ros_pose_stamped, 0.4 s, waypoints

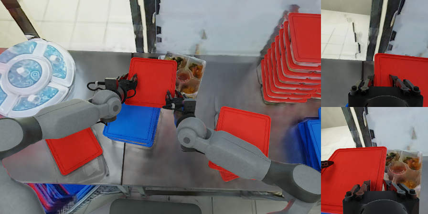R 646 -43 235, 77 24 -59, 18 -97 -17, 32. L 713 130 235, 80 -14 -59, -5 -99 16, 37. Camera 117 -35 1261, 41 3 -91, 7 -100 0
right_pose: {position: {x: 0.6455, y: -0.0432, z: 0.2353}, orientation: {x: -0.890, y: -0.043, z: -0.439, w: 0.116}}
right_gripper: {position: 0.0318}
left_pose: {position: {x: 0.7129, y: 0.1305, z: 0.2350}, orientation: {x: 0.891, y: 0.014, z: 0.446, w: 0.083}}
left_gripper: {position: 0.0365}

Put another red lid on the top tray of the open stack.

right_pose: {position: {x: 0.6553, y: -0.0559, z: 0.2306}, orientation: {x: -0.892, y: -0.028, z: -0.436, w: 0.113}}
right_gripper: {position: 0.0301}
left_pose: {position: {x: 0.7274, y: 0.1002, z: 0.2295}, orientation: {x: 0.892, y: -0.007, z: 0.442, w: 0.097}}
left_gripper: {position: 0.0344}
